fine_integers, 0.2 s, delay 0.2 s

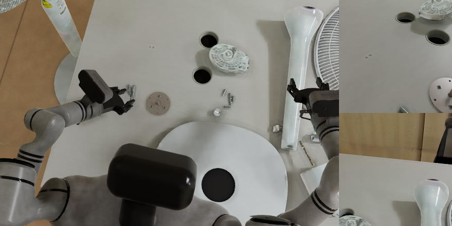R 421 -330 220, 79 20 -58, 25 -97 1, 64. L 331 145 63, 52 -42 -74, -63 -77 -1, 37. Camera -5 -60 1253, 26 5 -97, 21 -98 0
42055,-33042,22038,-26796,-3515,-13752,6420,33133,14498,6299,25732,-9247,9896,3738

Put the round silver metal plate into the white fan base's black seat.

42055,-33042,22038,-26796,-3515,-13752,6420,31738,11421,5669,25492,-10187,9233,3624
